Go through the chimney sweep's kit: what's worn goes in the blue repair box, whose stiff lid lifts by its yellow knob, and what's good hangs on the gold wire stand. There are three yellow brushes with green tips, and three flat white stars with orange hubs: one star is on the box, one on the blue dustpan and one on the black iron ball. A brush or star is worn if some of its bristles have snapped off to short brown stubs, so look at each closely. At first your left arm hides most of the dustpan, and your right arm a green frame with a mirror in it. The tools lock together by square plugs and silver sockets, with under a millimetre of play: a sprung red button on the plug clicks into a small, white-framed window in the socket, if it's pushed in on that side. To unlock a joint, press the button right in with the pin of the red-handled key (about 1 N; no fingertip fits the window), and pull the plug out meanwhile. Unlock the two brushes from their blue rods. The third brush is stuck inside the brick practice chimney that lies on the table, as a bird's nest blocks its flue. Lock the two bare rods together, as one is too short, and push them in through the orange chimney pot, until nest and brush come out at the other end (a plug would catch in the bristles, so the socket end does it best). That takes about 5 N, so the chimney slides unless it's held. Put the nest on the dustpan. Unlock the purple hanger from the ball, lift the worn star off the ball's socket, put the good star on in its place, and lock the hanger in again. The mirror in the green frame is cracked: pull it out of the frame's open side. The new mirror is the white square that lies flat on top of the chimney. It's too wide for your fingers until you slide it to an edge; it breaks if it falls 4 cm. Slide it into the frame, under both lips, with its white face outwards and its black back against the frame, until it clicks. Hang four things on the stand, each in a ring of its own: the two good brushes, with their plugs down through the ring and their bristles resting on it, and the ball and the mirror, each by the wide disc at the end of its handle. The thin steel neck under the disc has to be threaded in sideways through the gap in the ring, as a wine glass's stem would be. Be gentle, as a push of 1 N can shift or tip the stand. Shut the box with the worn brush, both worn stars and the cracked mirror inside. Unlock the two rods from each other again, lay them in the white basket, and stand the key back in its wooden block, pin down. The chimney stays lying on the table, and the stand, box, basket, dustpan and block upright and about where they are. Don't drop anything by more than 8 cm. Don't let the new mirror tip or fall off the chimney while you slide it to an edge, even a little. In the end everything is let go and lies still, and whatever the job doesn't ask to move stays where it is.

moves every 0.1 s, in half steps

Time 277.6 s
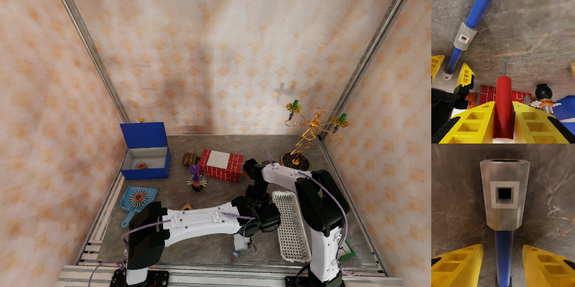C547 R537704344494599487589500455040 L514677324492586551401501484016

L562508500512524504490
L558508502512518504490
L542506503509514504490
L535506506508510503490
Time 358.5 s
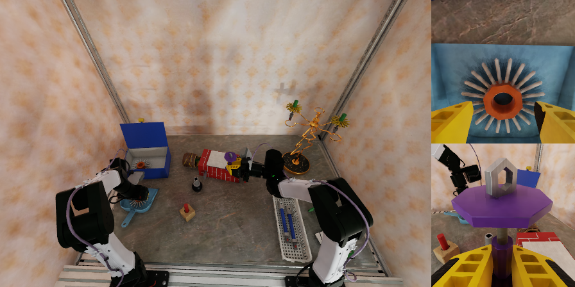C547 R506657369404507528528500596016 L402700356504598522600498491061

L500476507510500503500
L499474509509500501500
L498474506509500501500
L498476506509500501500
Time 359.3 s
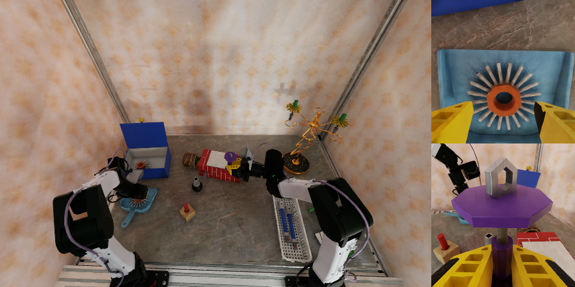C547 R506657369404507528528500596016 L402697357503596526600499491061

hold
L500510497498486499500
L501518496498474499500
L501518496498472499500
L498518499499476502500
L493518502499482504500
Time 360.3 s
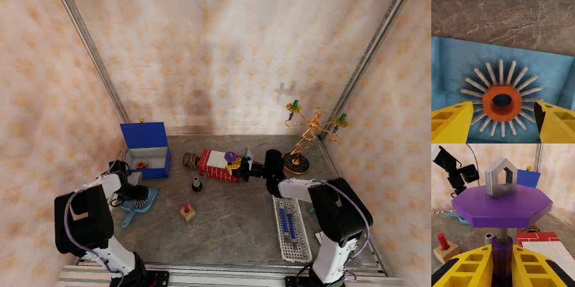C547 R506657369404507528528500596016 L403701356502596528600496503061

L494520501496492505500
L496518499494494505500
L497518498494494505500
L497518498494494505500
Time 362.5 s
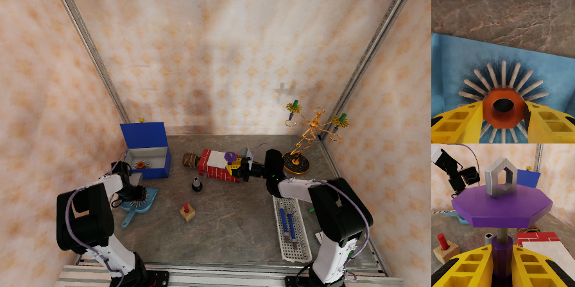C547 R506657369404507528528500596016 L402703356499596527600499507039

L504432491
L528418496502506501490
L552412501506512502490
L570416502508516503490
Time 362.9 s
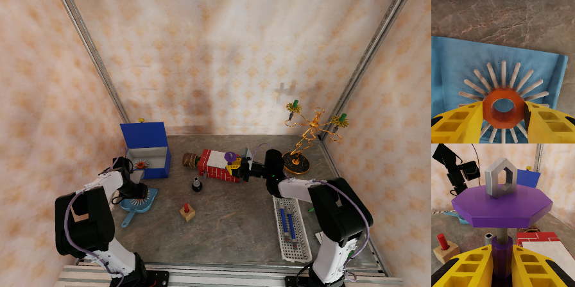C547 R506657369404507528528500596016 L407696355501597524600498501039

L579422501509516501490
L576426501507512500490
L575426503509512501490
L574424504509510501490
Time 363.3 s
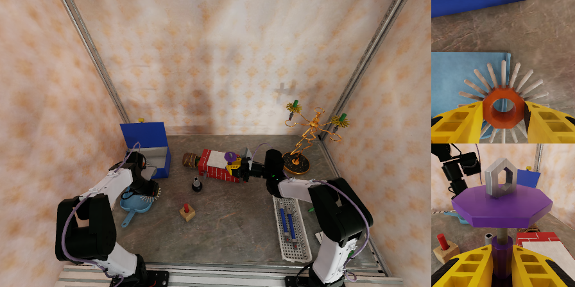C547 R506657369404507528528500596016 L421690356505597524599498488039

L574424504512510501490
L573422501512510501490
L576430501512510501490
L578438502510510500490
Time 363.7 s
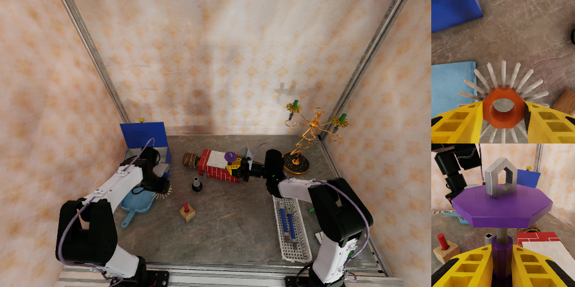C547 R506657369404507528528500596016 L435683356508597524597498477039

L579446501510510500490
L579452503510510500490
L581458505511510498490
L575464505510510500490
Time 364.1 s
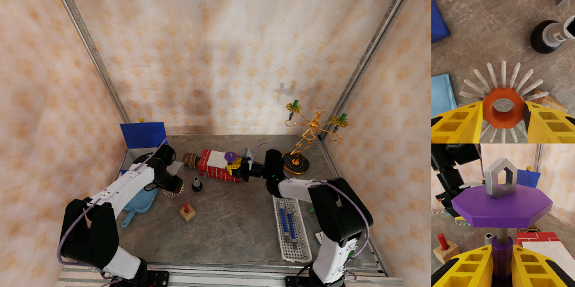C547 R506657369404507528528500596016 L449679356511596525594498466039

L552472506508504499490
L541476508506502499490
L534478508506500499490
L536478509506502499490
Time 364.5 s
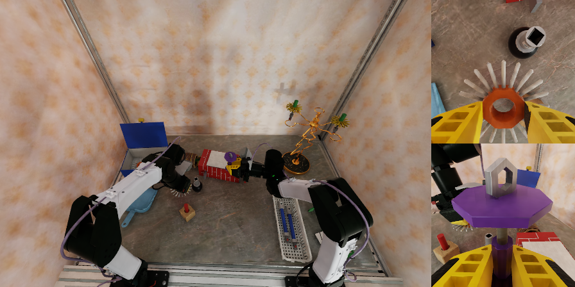C547 R506657369404507528528500596016 L457678356512596525592498461039

L537478507506502499490
L529478508506500499490
L521478508506498499490
L517478507506498499490
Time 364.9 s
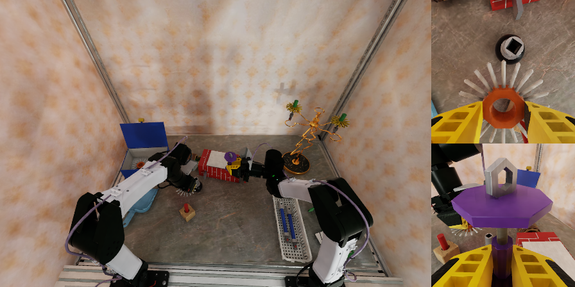C547 R506657369404507528528500596016 L462678356514596525591498458039

L517478507506498499490
L518480506506498499490
L518480506506498499490
L512480507506498499490
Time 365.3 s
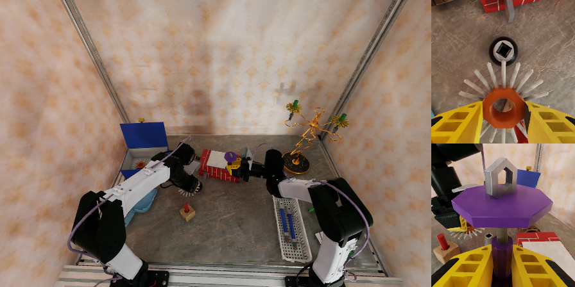C547 R506657369404507528528500596016 L465678356514596524590498456039

L507480508507496500490
L501480508506496499490
L500480507506494499490
L500480507506494499490
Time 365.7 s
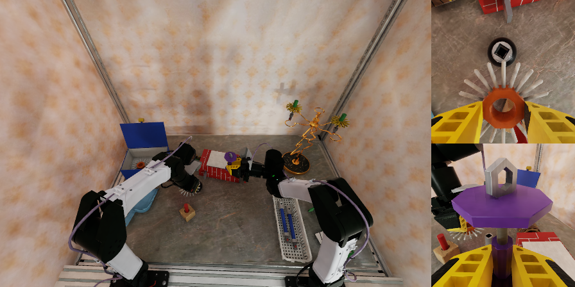C547 R506657369404507528528500596016 L465677356514596525590498456039

L500480507506494499490
L501482506506496499490
L500486503
L500490500
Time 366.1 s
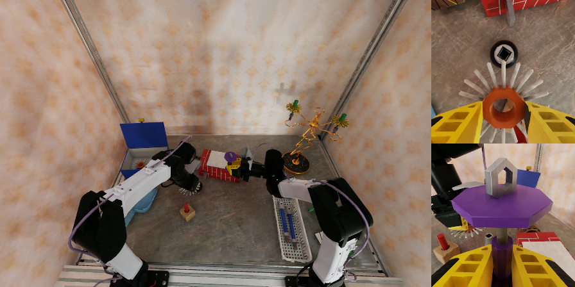C547 R506657369404507528528500596016 L465676357513596526591499458039

L500492500
L500492500
L500492500
L502492501
L500492500
L500492500
L500494500
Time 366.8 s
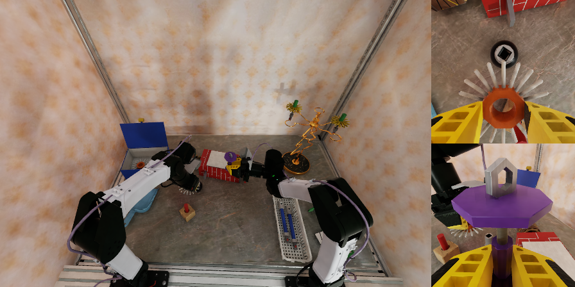C547 R506657369404507528528500596016 L465676357513595527591499458039

hold
hold
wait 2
L512498524
L523496544
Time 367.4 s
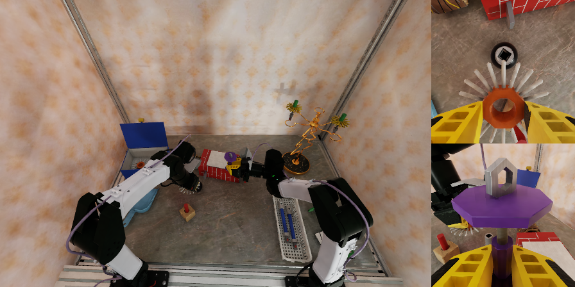C547 R506657369404507528528500596016 L466673359514595529591499458039

L529498558
L525518550493500502490
L518530533489500505490
L512538521489500505490
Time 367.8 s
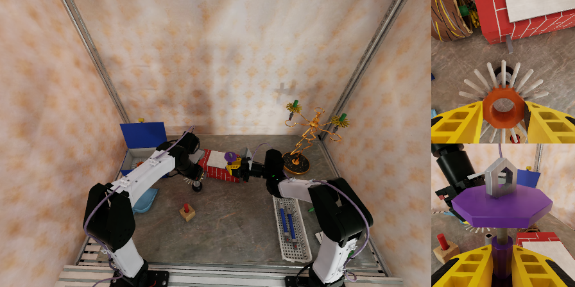C547 R506657369404507528528500596016 L470671367515594531591499458039

L508538516490500503490
L508542513492500504490
L507538510492500504490
L507538510493500502490
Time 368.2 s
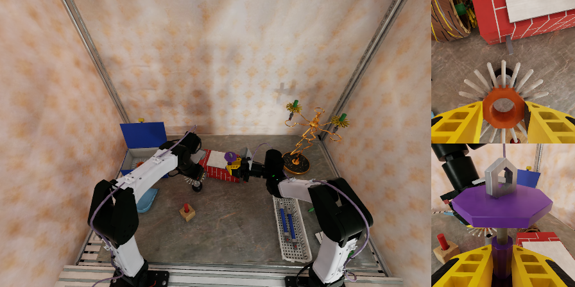C547 R506657369404507528528500596016 L470673368514595529591499458039

L506538509
L506542509
L505546511
L506546509
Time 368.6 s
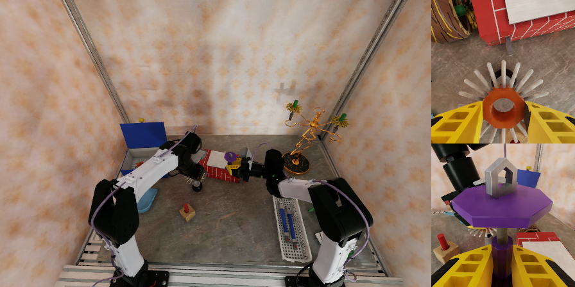C547 R506657369404507528528500596016 L471673368515594529591499458039

L502546507
L502546504493500502490
L503546502493500502490
L500546503493500502490
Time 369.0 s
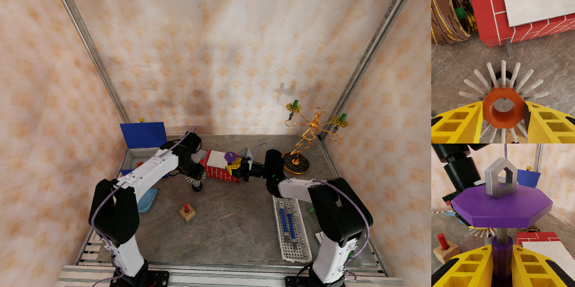C547 R506657369404507528528500596016 L471674369515594530591499458039

L502546501493500502490
L500540500493500502490
L502524501
L502506504
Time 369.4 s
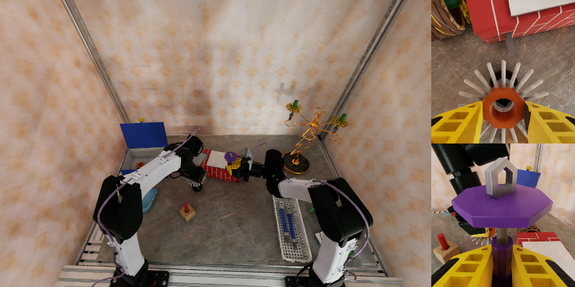C547 R506657369404507528528500596016 L471679369513595527591499458039

hold
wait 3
L500504497497500500490
L500512497
L500512497496500502490
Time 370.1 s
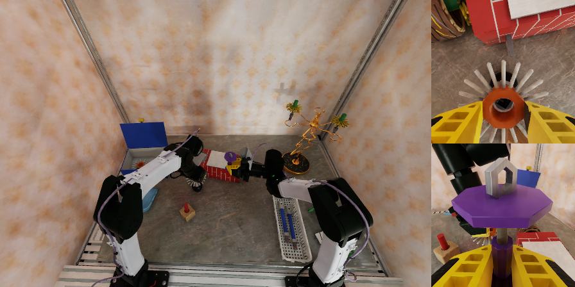C547 R506657369404507528528500596016 L471680369513595527591499458039

L500518497493500502490
L500520497493500502490
L500516497493500502490
L500514497
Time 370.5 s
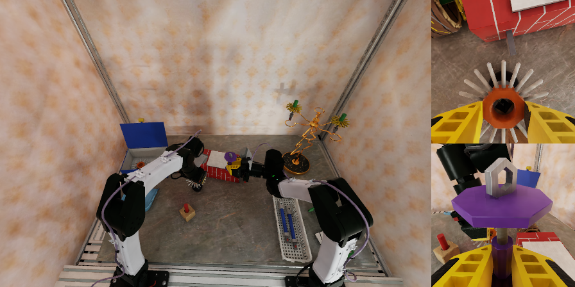C547 R506657369404507528528500596016 L471683369512596525591499458039

L500514497496500502490
L500512497
L500516497495500504490
L498520496493500502490
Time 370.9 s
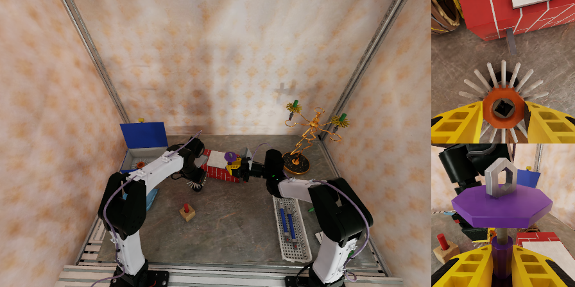C547 R506657369404507528528500596016 L471684369512597523591499458039

L498518496493500502490
L498516496493500502490
L498514496
L498514496
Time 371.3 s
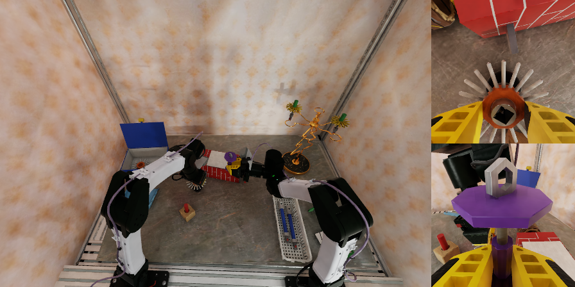C547 R506657369404507528528500596016 L471687369511597521591499458039

L499516494493500502490
L498520493493500502490
L498518493493500502490
L498512493
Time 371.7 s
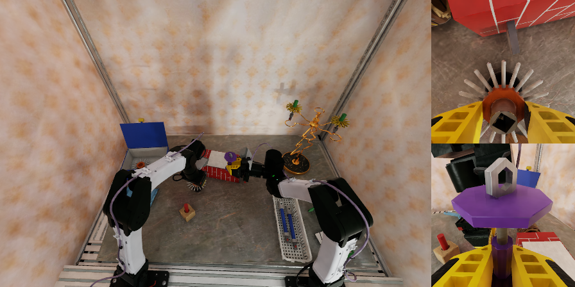C547 R506657369404507528528500596016 L471689369510598520591499458039

L498506493
L498506493
L498506493
L498506493
L498506493
L498504493
L498504493
L498502493
L496502495
L498502496
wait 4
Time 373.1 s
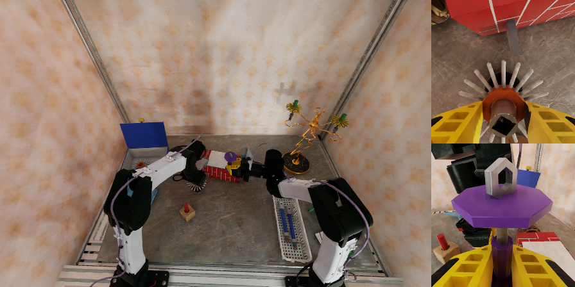C547 R506657369404507528528500596016 L471689369510598519591499458039

L498500499499500502515
L498500499499500502515
L500500497499500502512
hold
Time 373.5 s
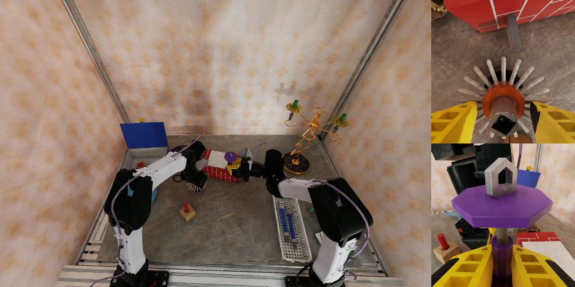C547 R506657369404507528528500596016 L471690368509598518591499458053

L502496504
L502496504
L502466504
L502436504
L504408505
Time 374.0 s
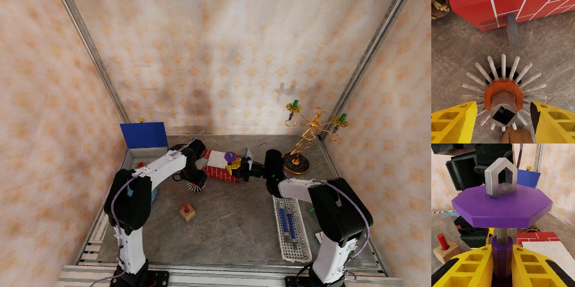C547 R506657369404507528528500596016 L471686368509598517591499458054

L492404507509508494500
L478414499511516488500
L460430493517526483500
L452432497525536476500
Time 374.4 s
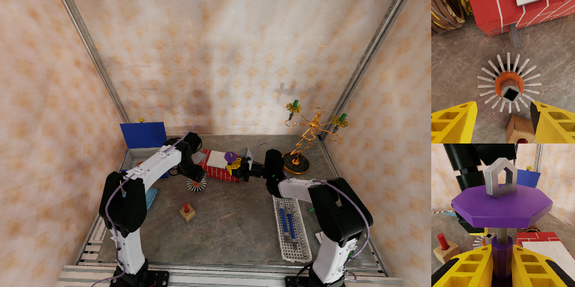C547 R506657369404507528528500596016 L467679368512598518589498454054

R470502498502500501490 L457442498528538476500
R441502499503500502490 L474450508530542472500
R417504501506500505490 L487456515532542474500
R407500509507502508490 L488456516533540472500
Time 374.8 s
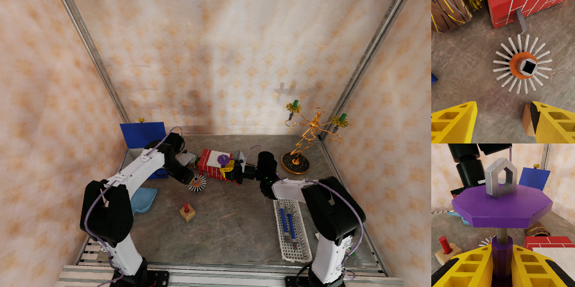C547 R497660366403508525525500597016 L458676366523595520581493442054

R409492516509506509490 L487452518534540473500
R416484520510508510490 L487448518537540473500
R414482519513508509490 L485448517537540473500
R413484521513508509490 L485448514537540473500
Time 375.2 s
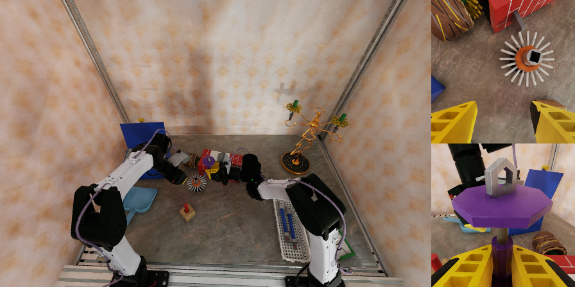C547 R482661367403505524524498597016 L453675367535591523572490431054

R416488520510508510490 L488448513536538474500
R443488518509508509490 L499452512533532479500
R455496517507508508490 L499450509534534478500
R463500517505508506490 L492450507534534478500
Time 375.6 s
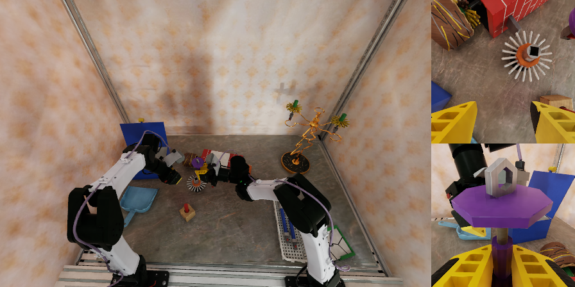C547 R473662367403504525525496597016 L450674368545586524562490422054

R459502519505508506490 L485450507534532478500
R465502514504506505490 L492454504531528481500
R477504511504504505490 L500456500529528481500
R489504512502504504490 L501460498525526483500
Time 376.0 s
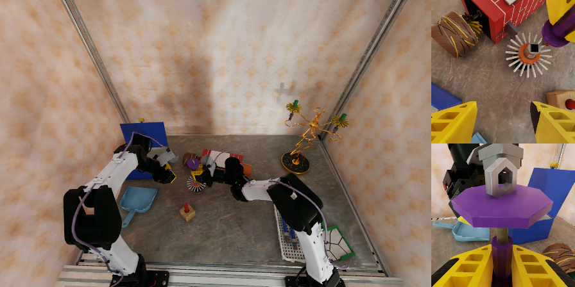C547 R468665368403504526526497597016 L446671369552581527554493416054

R492506514502504504490 L498462499522522484500
R493504512 L498464499521520485500
R493504512502504504490 L500466497519520484500
R493504512 L498468499519520484500
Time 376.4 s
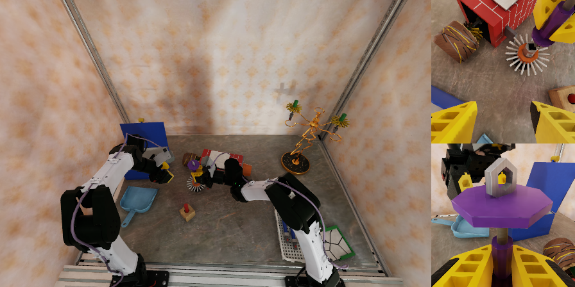C547 R468668368404506526526498597016 L444670369557577528548496412054

R493504512502504504490 L497468500516520485500
R493500512 L502470501515516486500
R495494511504504505490 L508472503511512488500
R493488510504504505490 L509474504510510490500
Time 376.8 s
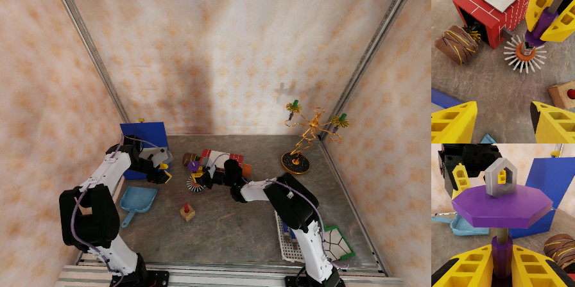C547 R468670368404507526526499596016 L443669368560575527544497410054

R493486510504502505490 L509474504510508490500
R493486510505502506490 L508474506510506490500
R493486510505502506490 L508476506510506490500
R495490506504502505490 L505478506508504493500
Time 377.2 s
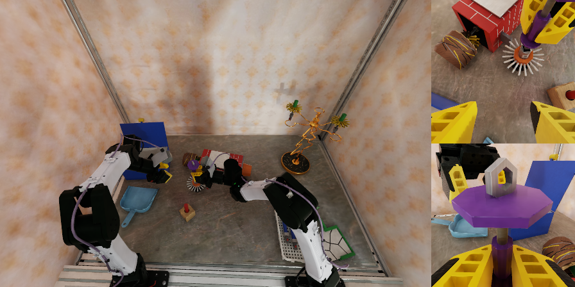C547 R468669369404505527527498596016 L444668369562573527542497409054

R498494503 L504482505506502495500
R499496502 L502490501
R497496500
hold
